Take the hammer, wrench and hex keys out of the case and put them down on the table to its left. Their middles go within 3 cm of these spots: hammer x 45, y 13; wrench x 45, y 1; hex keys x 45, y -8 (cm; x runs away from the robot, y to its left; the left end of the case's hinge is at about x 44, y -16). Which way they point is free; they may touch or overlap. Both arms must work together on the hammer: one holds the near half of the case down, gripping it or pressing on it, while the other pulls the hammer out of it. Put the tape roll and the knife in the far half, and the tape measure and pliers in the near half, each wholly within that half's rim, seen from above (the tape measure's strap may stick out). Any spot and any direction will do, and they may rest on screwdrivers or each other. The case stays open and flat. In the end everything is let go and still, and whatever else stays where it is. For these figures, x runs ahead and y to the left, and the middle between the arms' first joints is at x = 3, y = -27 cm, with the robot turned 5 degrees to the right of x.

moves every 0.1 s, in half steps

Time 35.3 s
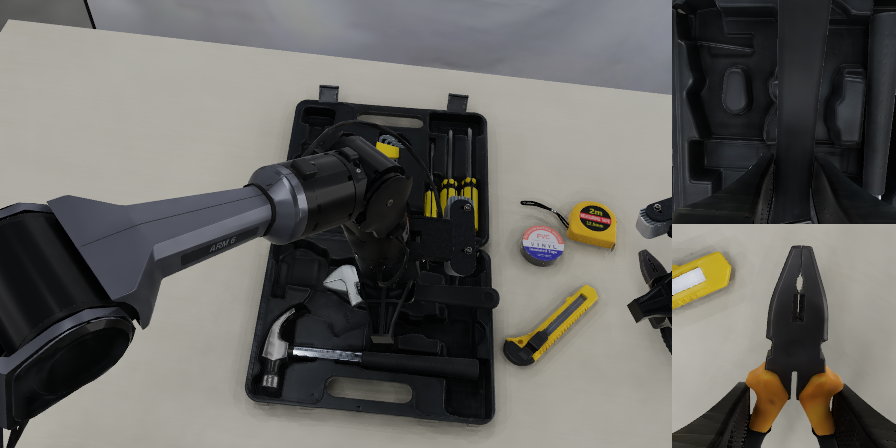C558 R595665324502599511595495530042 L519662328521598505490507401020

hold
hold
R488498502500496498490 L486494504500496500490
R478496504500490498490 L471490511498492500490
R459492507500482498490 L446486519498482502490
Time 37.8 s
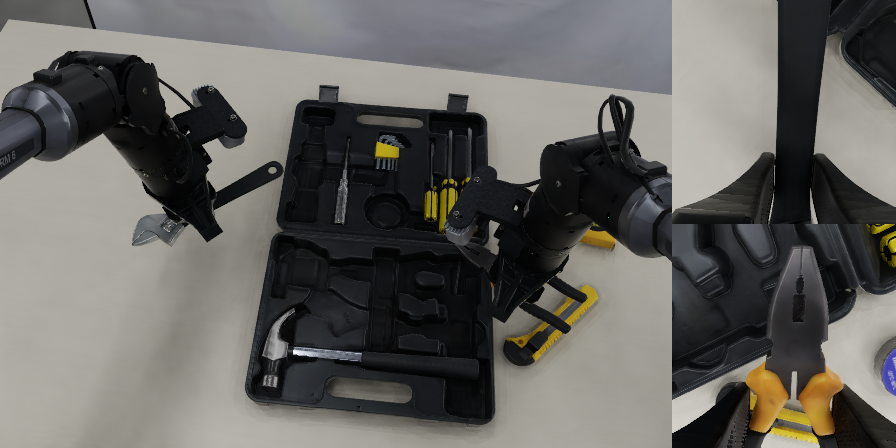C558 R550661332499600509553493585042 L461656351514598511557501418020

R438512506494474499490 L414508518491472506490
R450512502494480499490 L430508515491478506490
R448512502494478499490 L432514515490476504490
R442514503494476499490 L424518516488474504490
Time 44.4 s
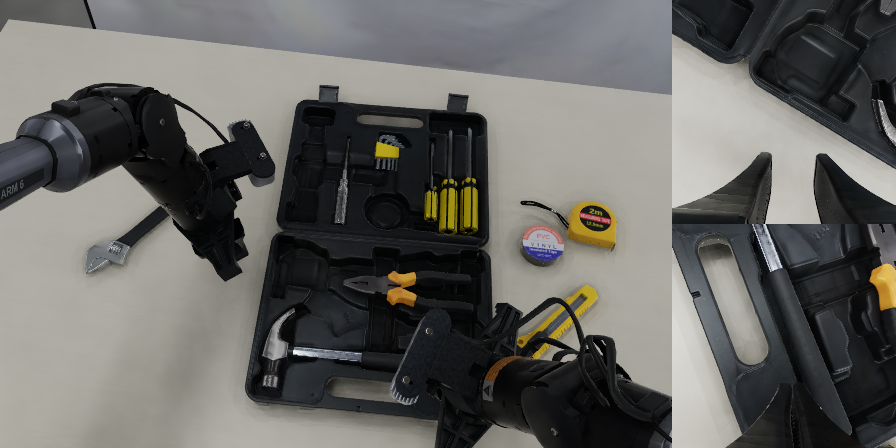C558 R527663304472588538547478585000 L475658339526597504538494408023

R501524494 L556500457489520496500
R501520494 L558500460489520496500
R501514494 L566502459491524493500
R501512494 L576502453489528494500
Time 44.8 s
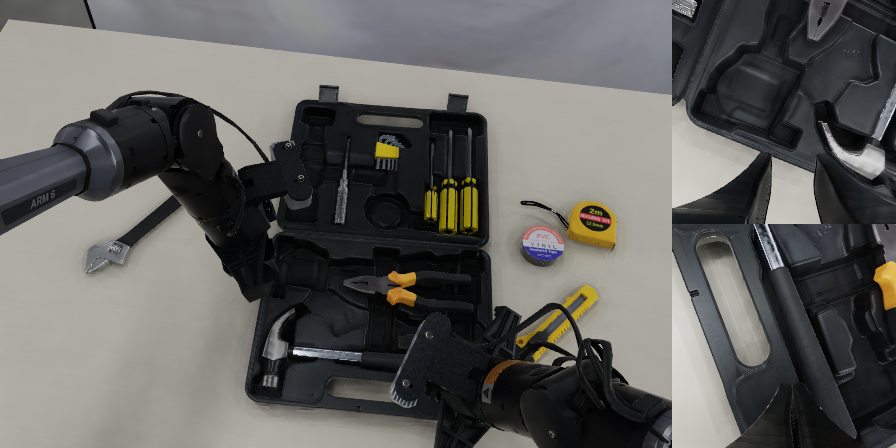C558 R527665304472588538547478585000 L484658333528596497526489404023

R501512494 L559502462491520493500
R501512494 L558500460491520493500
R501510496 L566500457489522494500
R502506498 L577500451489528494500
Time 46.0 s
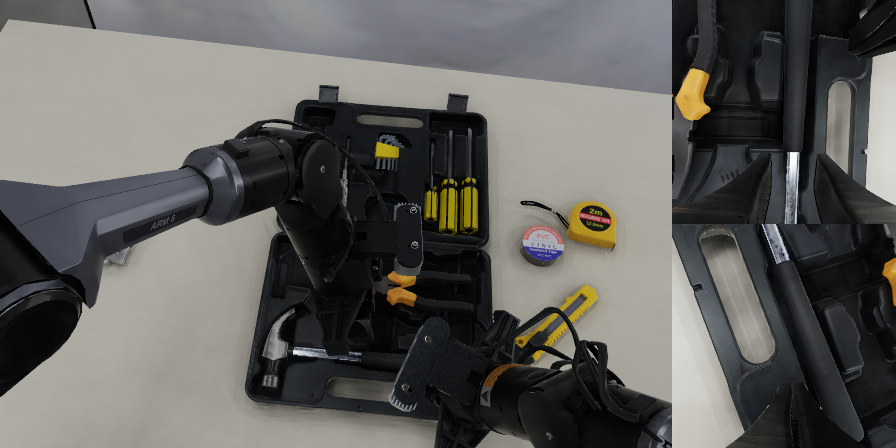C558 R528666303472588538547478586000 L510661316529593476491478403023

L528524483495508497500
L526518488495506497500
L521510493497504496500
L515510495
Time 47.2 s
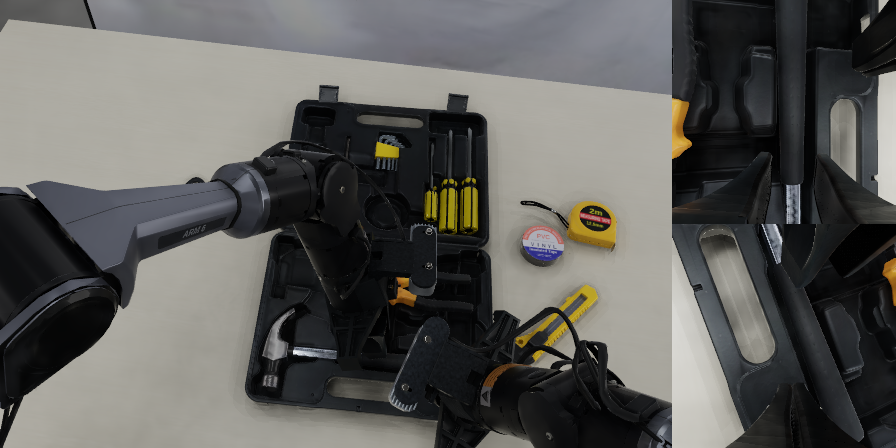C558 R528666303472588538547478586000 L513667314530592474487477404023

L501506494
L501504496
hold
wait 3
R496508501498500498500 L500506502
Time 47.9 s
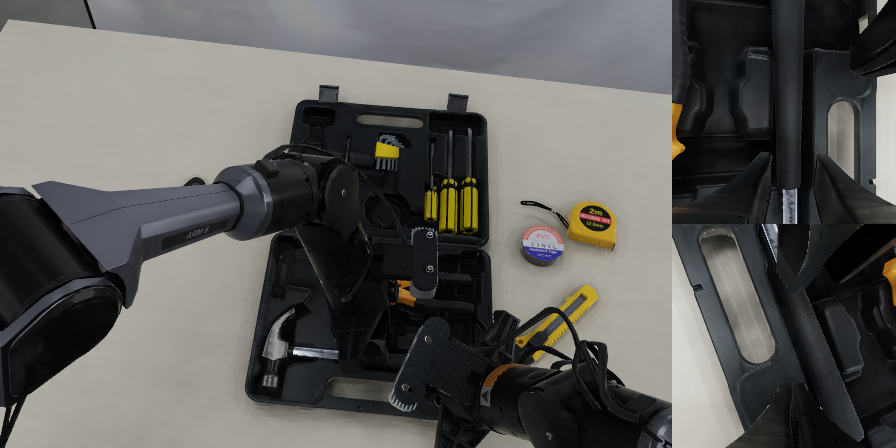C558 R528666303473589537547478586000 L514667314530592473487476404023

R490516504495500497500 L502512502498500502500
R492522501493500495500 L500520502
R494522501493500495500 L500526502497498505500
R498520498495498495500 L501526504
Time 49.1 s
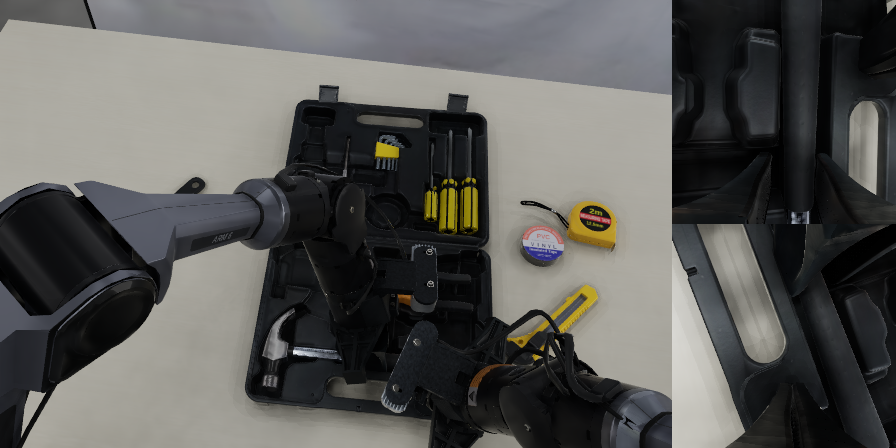C558 R528672303476592532547482586000 L514676313527592470489473405023

R503514491495500497500 L496504501500500502494
R503514491495498497500 L495498497500500502494
R503514491495498495500 L496498499
R503514491495498495500 L496498501
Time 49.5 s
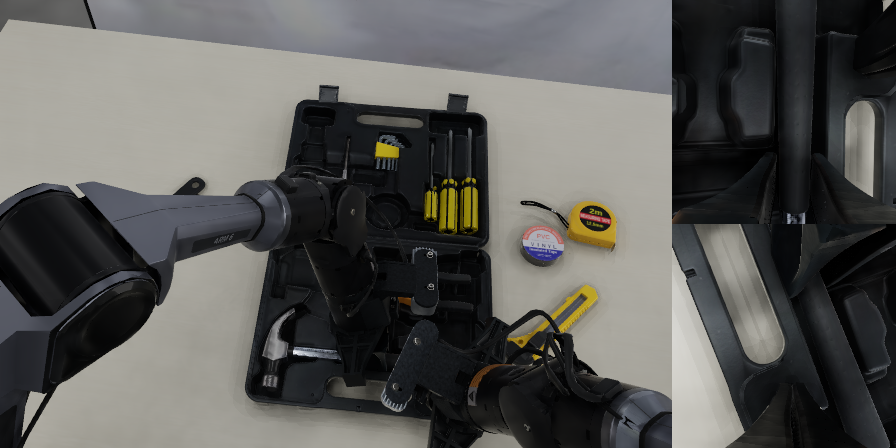C558 R527672303476592533547482586000 L514676312526592470488472405018

R503514491495498497500 L496498503502500502482
R503514491495498497500 L494498503502498502482
R503514491495498497500 L495498505502498502483
R503514491495500497500 L494498503500498502483
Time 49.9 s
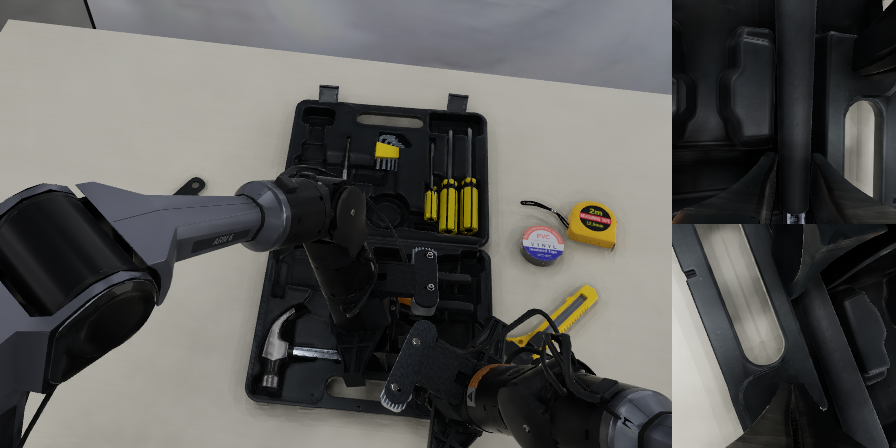C558 R527672303476592533547481586000 L514676312526592470488472405017

R503514491495500497500 L496498503500500502483
R503514491495500497500
R503514491495498497500
R505514491495498497500
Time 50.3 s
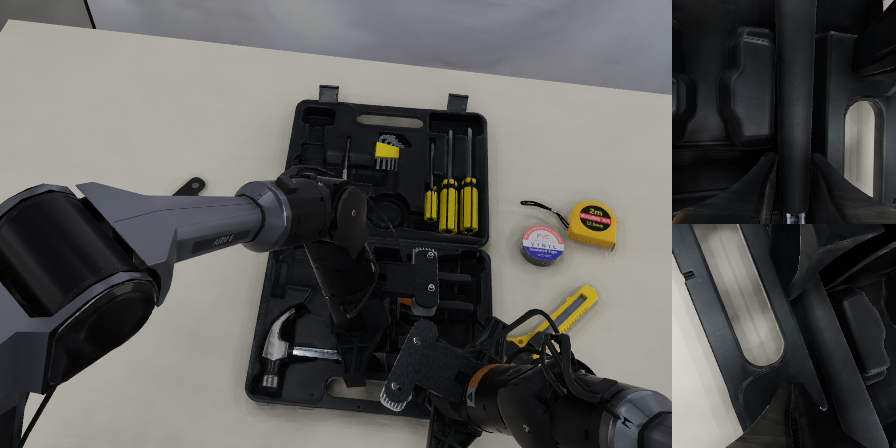C558 R527672303476591533547481586000 L514676312526592470488472405017

R503514491495498497500
R505514491495498497500
R504514489493498497500
R505514491493500497500
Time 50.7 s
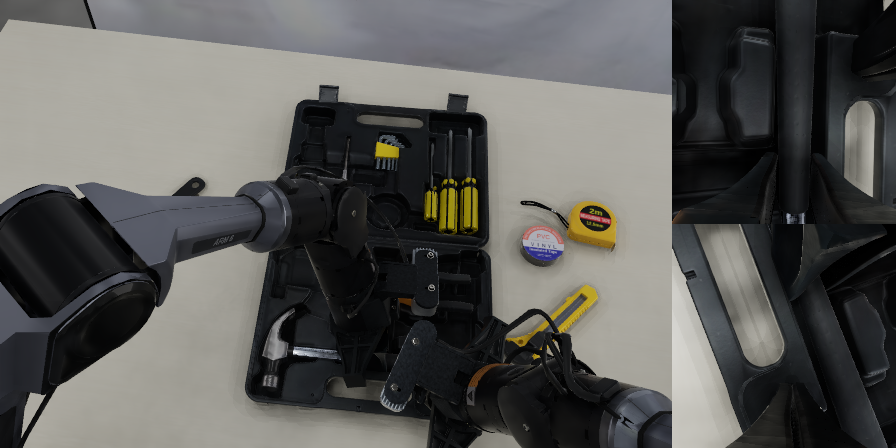C558 R527672303476591533546481587000 L514676312526592470488472405017

R505514491495500497500
R504514489495500497500
R504514489493500497500
R504514489495498495500
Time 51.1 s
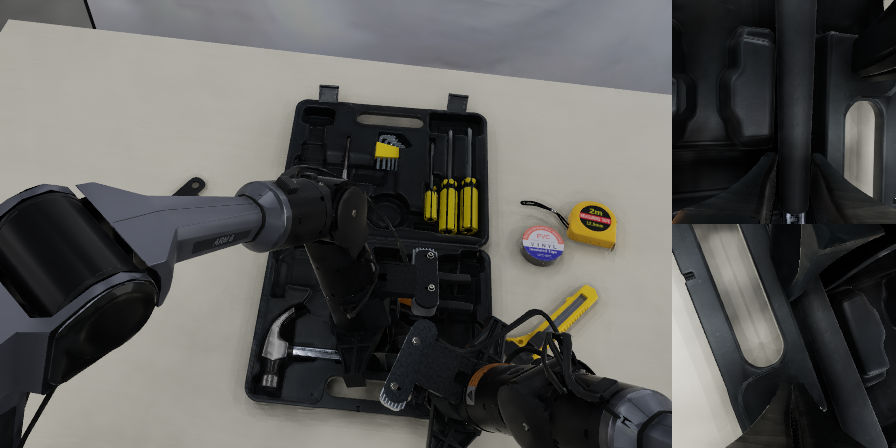C558 R527672303476591533547481586000 L514676312526592470488472405017

R504514489495498495500
R504514489493500495500
R504514489493498495500
R506514489493498497500
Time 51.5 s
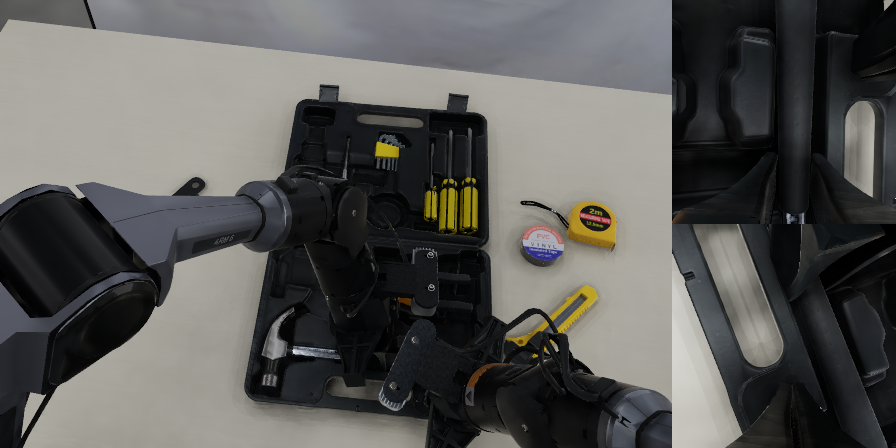C558 R527672303476591533547481586000 L514676312526592470488473405017

R506514489495498497500
R506514489495498495500
R506514489493500495500
R506514489493500497500
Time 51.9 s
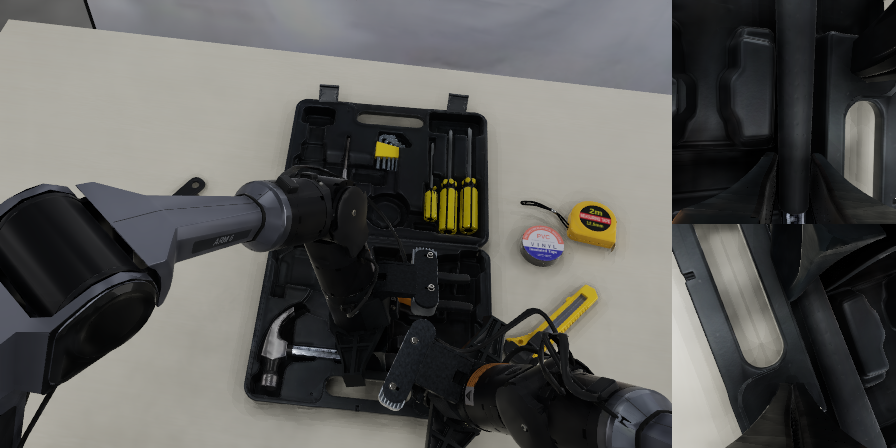C558 R527672303476591533547481586000 L514676312525592470488472405017

R506514489493500497500
R506514489493498495500
R506514489493500495500
R508514489493500495500
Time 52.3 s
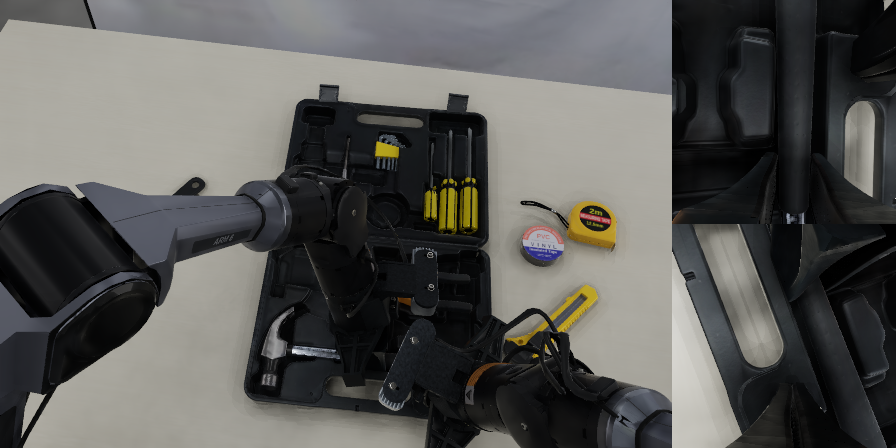C558 R527672303476591533547481586000 L513676312525592470488472405017

R506514489493500495500 L504496501502500498490
R506514489493498495500 L509492505
R506514487493498495500 L515484508505500495490
R508514487495498495500 L522478511507500493490
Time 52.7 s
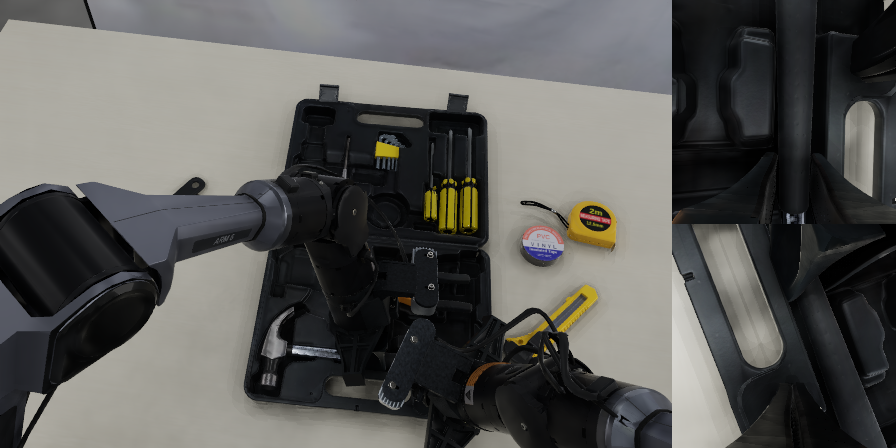C558 R527672304476591533547481586000 L513676313525592470488472405017

R508514489493498495500 L529470514510500488490
R508514487493498495500 L537460516512500486490
R508514487493498495500 L537450516514500484490
R508514487493500495500 L535438517516500483490
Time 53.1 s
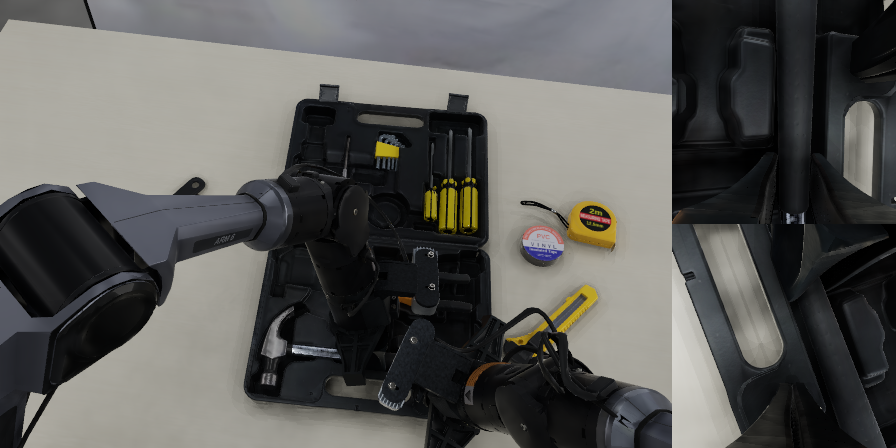C558 R527672304476591533547481586000 L513675313525592470488472405017

R508514489493500497500 L535422517519500479490
R508514489493500497500 L537406516521500476490
R508512487495498495500 L535396517522498472490
R508514487493500495500 L528414508519500477490
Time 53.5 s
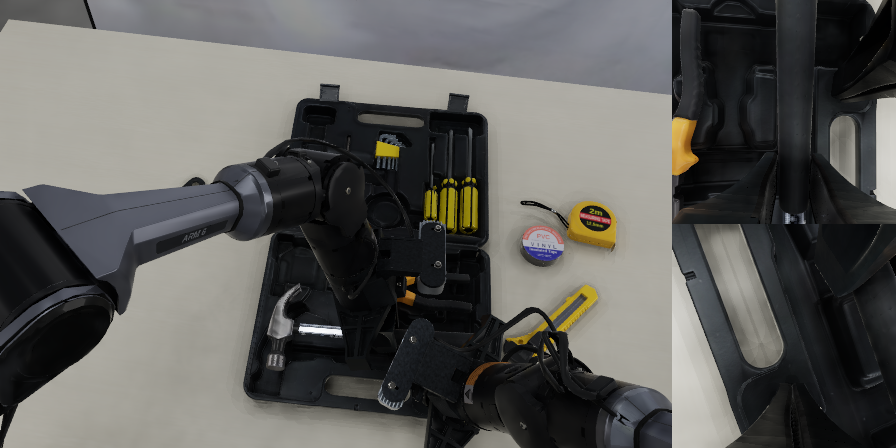C558 R527672304476591533547481586000 L516663315533592479486482403017

R508514487493500497500 L520446501512500484490
R508514487493500497500 L516470497506500489490
R508514487493500495500 L515486495505500493490
R508514487493500495500 L516488497503500493490
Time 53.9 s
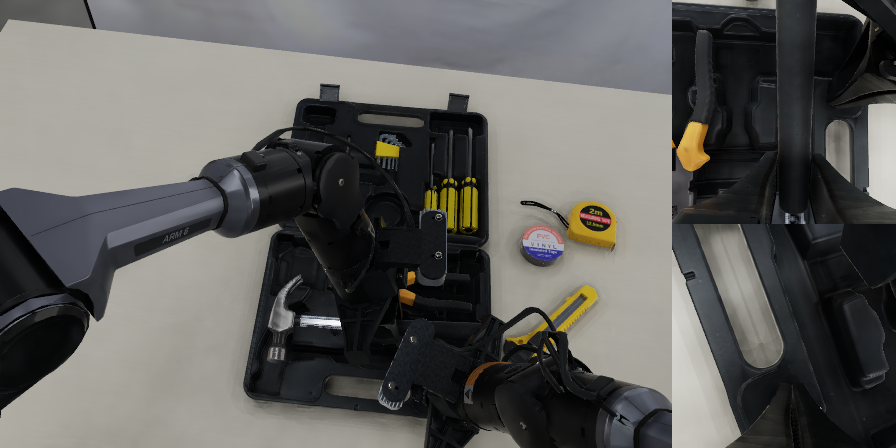C558 R527672304476591533546481587000 L516659316535592481486485402017

R508514487493500497500 L516486497505500491490
R508514487493500497500 L516486497505500491490
R508514487493498495500 L514488500505500493490
R508514487493500495500 L512490500503500493490
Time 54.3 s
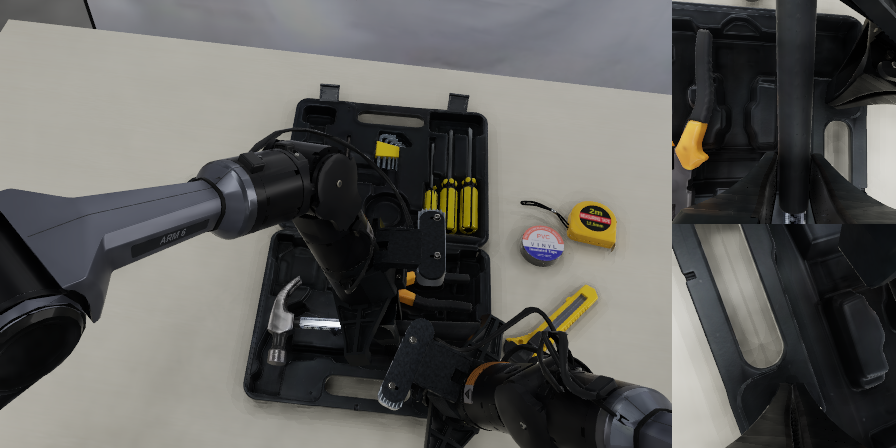C558 R527672304476591533546481587000 L516659315535592481487485402017

R508514487493500497500 L512490500503502495490
R508512487493500497500 L512490500
R508512487493500495500 L510490500
R508514487493502497500 L508492501
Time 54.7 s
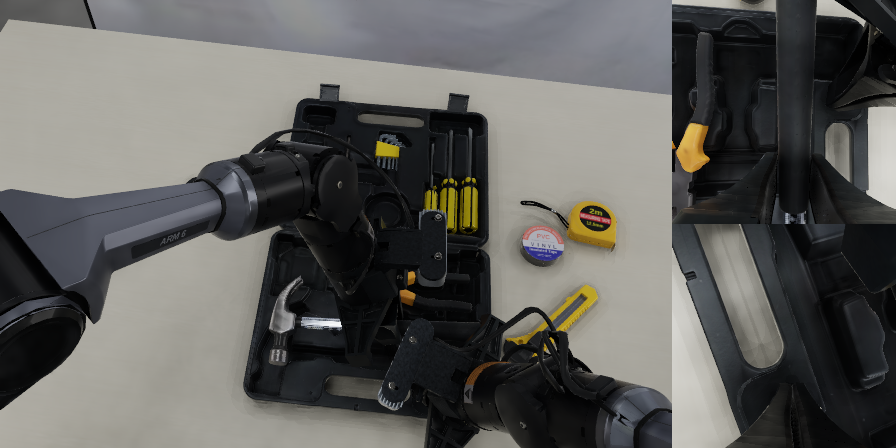C558 R527672304476591533546481587000 L517659315536591482487485402017

R508514487493502497500 L508492501
R508514487493500497500 L506492501
R508514487493500495500 L506492501
R508514487493500495500 L506492501
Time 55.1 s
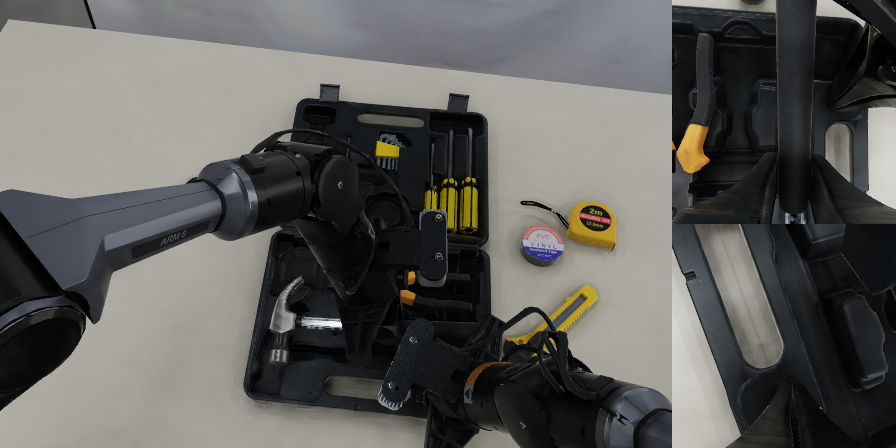C558 R527672304476591533546481587000 L517659315536591482487486402017

R508514487493500497500 L504494501
R508514487493500497500 L504494499
R508514487493500495500 L504494499
R508514487493502497500 L504496499
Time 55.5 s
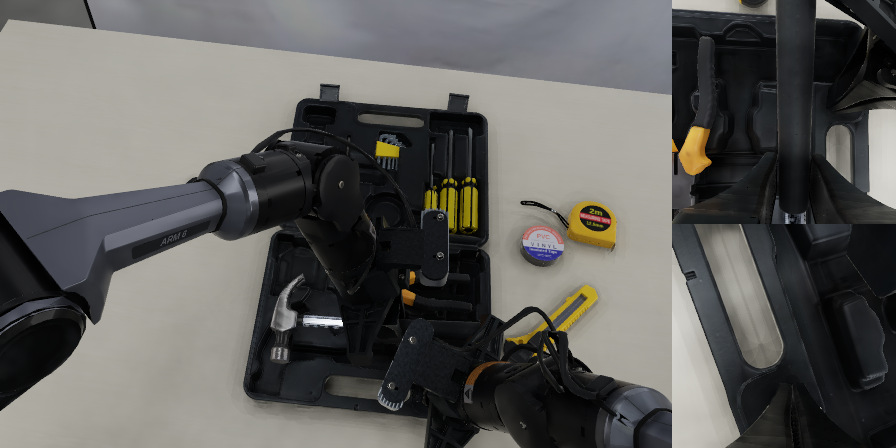C558 R527672304476591533546481587000 L517659315536591482486486402017

R508514487493502497500
R508514487493502497500
R508514487493500497500
R508514487493500497500
R508514487493500495500 L487496506500496498490
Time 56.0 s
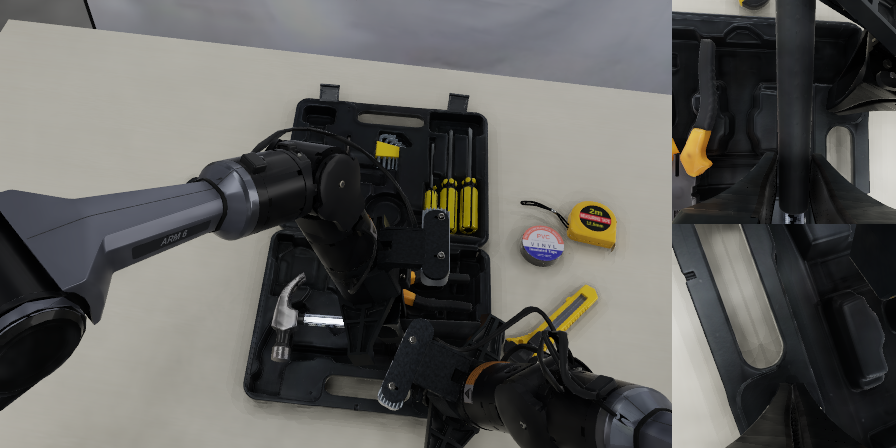C558 R527672304476591533546481587000 L517659316537591482486486402017

R508514487493502497500 L474494512498490498490
R508514487493502497500 L447492525498482500490
R510514484491504497500 L426490532496476501490
R513516482489506498500 L425494534498476502490
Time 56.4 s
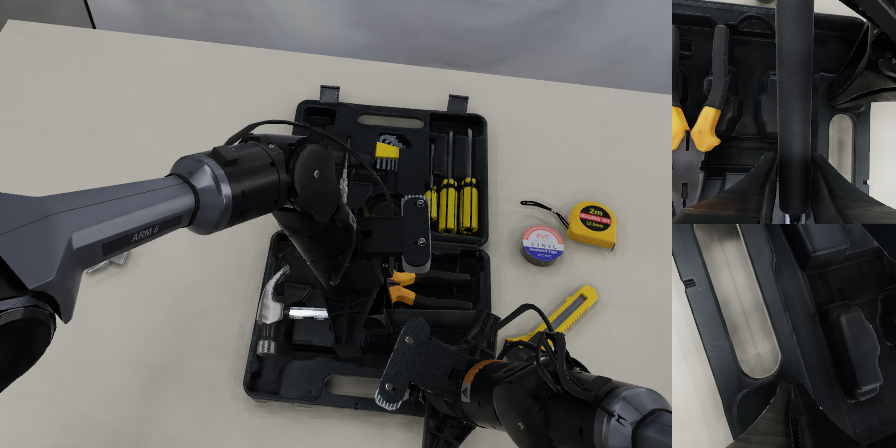C558 R526671305475590535544478587000 L513656318540590485492487401017

R514510484491506497500 L415502538496474503490
R510500486494506499500 L408514535493472505490
R507492491498504500500 L398532531489470510490
R506492489 L414542522488478512490
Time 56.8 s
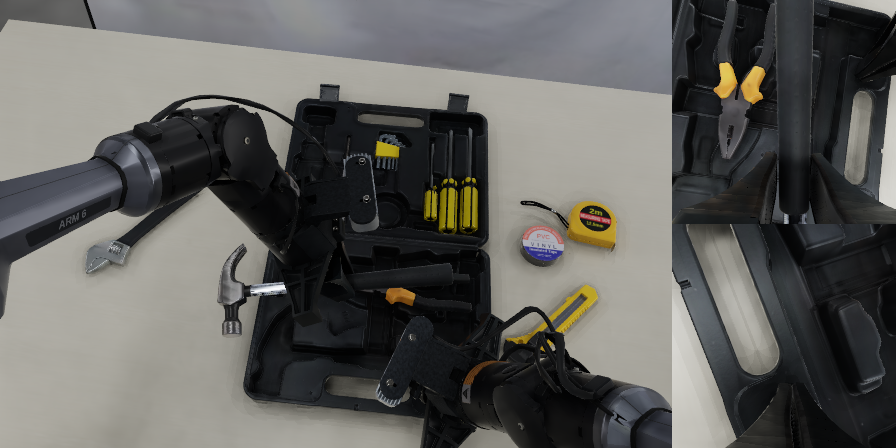C558 R526672304475591534548481586000 L503651325545589491504488401017

R503482493502498502500 L414542520488478512490
R500470498507496503500 L408540523488474512490
R496458503511496506500 L396540523486470512490
R495462507511498506500 L415540516486476512490
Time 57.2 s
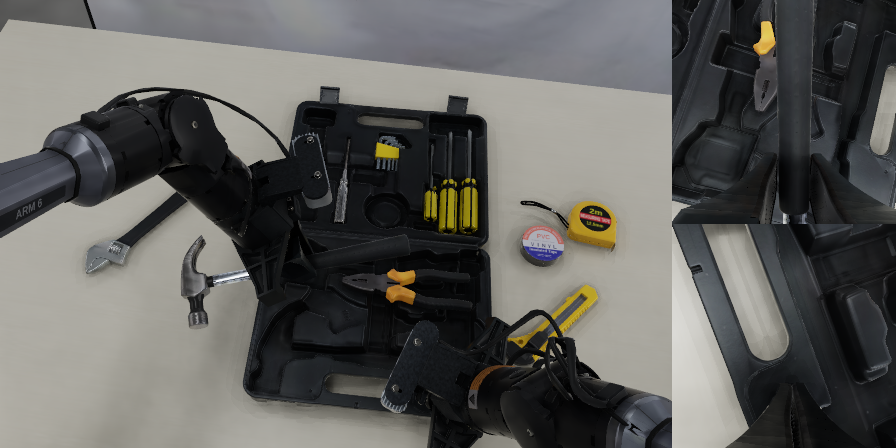C558 R527671303476591534547481586000 L494651330546589495514487402017

R490448516516498510500 L415542514485478510490
R487432522521498515500 L407542515485476510490
R484416529527498518500 L395542517484472511490
R488432524523498515500 L416540507484478511490
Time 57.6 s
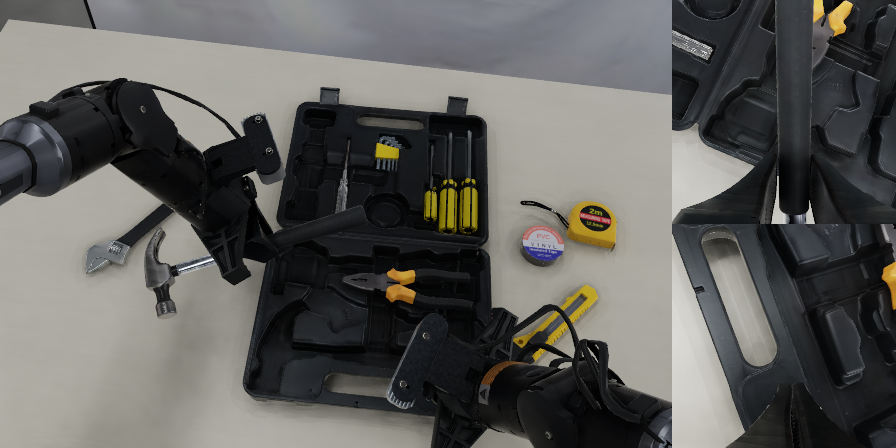C558 R526664304471587539547478585000 L482651337546589502528487405017

R508446537515496506540 L418540505484478511490
R526454550510494500540 L410542504483476509490
R538452563508490497540 L398542508481474509490
R522458549510492498540 L417542501481480509490
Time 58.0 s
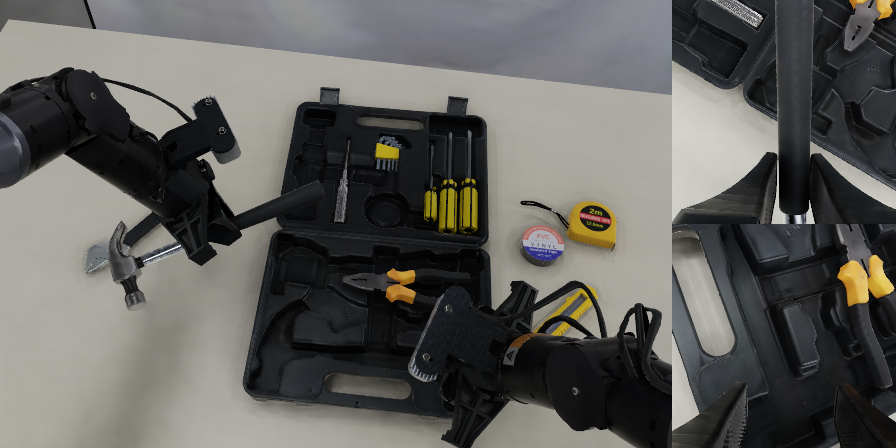C558 R532660310471587540545476586053 L471650342546589506539486409017

R529468552505492495534 L421540499481480509490
R541480556501492492517 L415540502481478509490
R556482568500490490500 L404540509481474507490
R541480554503490491500 L418540505481478507490
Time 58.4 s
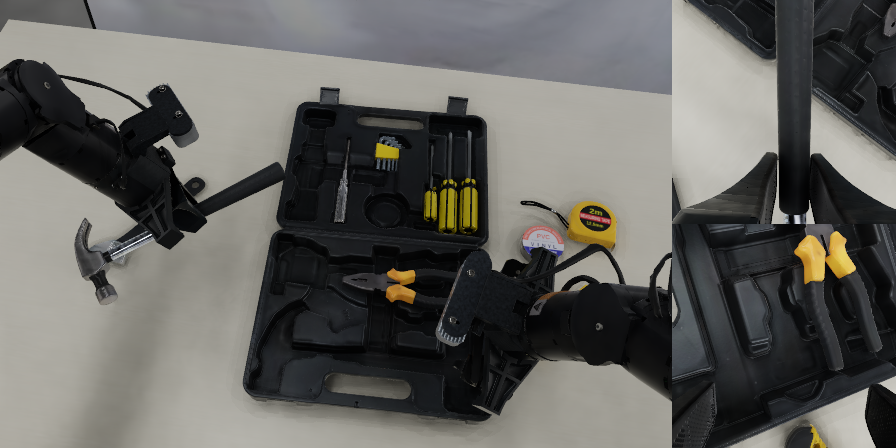C558 R539660317474590535541477588078 L461650346545589510549485414017

R541480554503490491500 L418542505481478507490
R548482559500490490500 L414544506479478507490
R559484567500488486500 L406544507479474505490
R545482554502490489500 L421544501479480505490
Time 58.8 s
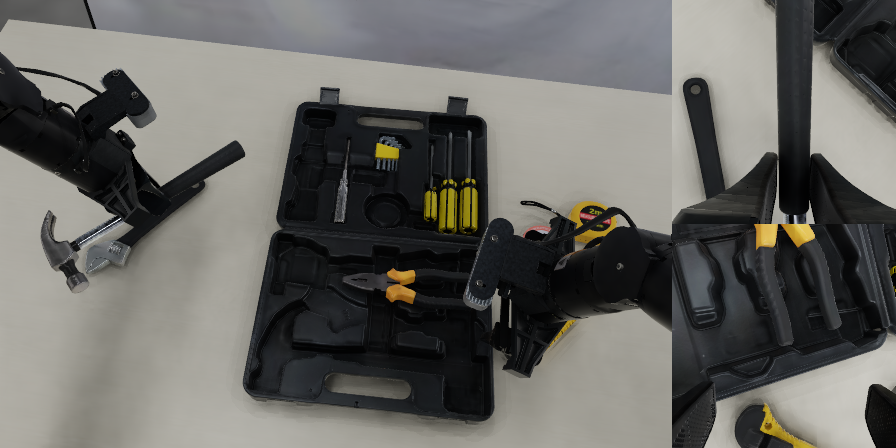C558 R547661325477593530537479590078 L451650351544589514558485420017

R547482553502488488500 L421544501479478505490
R552482558502488486500 L417544501478476504490
R564482569501488484500 L410544506476472504490
R549482553502490488500 L423544498478476504490
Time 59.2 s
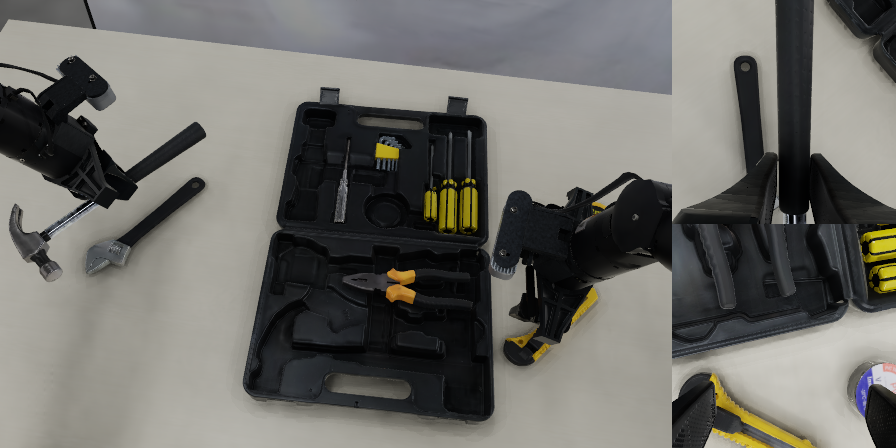C558 R556661333482595526532481593078 L440650356542589518566484427017

R551482553502490488500 L423544498478476504490
R556482558500488486500 L419544499478476502490
R565482566499486484500 L410544504476472502490
R551480553502490488500 L424546496478476502490
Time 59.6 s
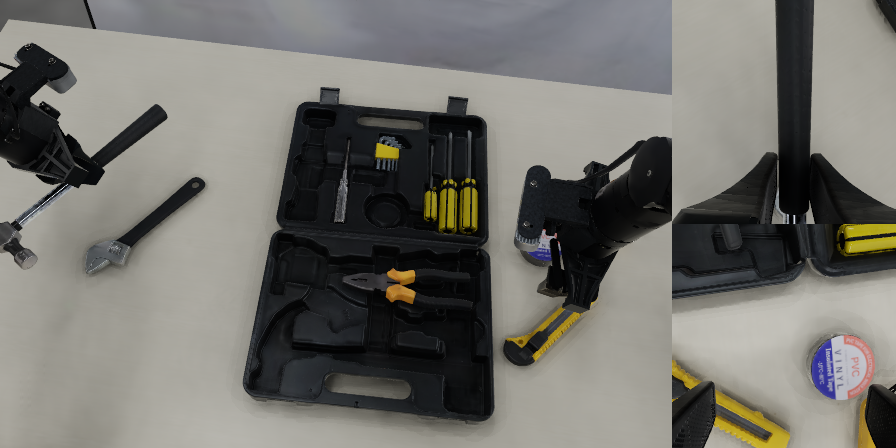C558 R564662341487597521527483595078 L430650361540589521574483435017

R553480550502490486500 L426550496478476502490
R556482558500488486500 L422552496478474500490
R567482566499488484500 L415554502476470500490
R553480550502490486500 L430552493478476500490
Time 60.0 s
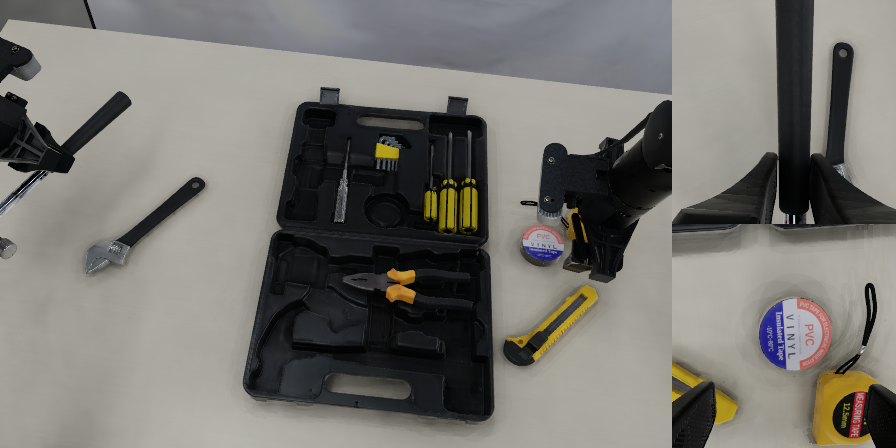C558 R573664349492598517522485596078 L420651366537590524581482444017

R555478550502490486500 L449578484476482500490
R555478554500488486500 L464600477473490498490
R555478554500490486500 L470610476471492499490
R545478541502492488500 L474606476474494500490
